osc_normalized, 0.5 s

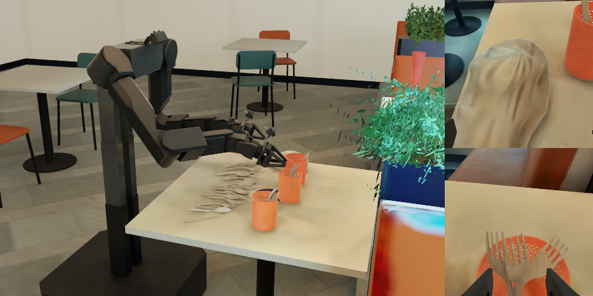R 611 -29 147, 92 13 -36, 15 -99 2, 38. L 440 251 117, 92 5 -38, 4 -100 -2, 99. Camera 1003 -1722 833, -33 88 -34, 94 35 0

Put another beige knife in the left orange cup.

[-0.402, -0.329, 0.026, -0.263, 0.572, 0.230, 0.08, 0.000, 0.000, 0.000, 0.000, 0.000, 0.000, -0.98]
